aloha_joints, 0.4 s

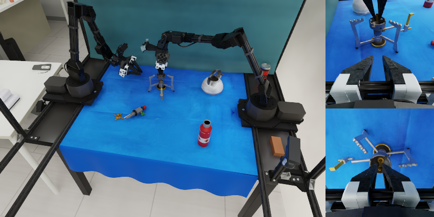R joints -19 35 -28 7 75 -22, 150 56 107, -9 15 -98, 100 3 -9, 9. L joints 64 18 57 -99 69 165, 171 182 79, -17 -94 -31, -98 18 -1, 18. Camera -819 -128 792, 70 13 -70, 17 -99 -1
[1.125, 0.310, 0.996, -1.729, 1.204, 2.876, 0.33, -0.333, 0.609, -0.491, 0.130, 1.315, -0.376, 0.17]

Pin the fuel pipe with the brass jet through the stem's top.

[1.125, 0.310, 0.996, -1.729, 1.204, 2.876, 0.34, -0.330, 0.608, -0.452, 0.128, 1.268, -0.379, 0.00]
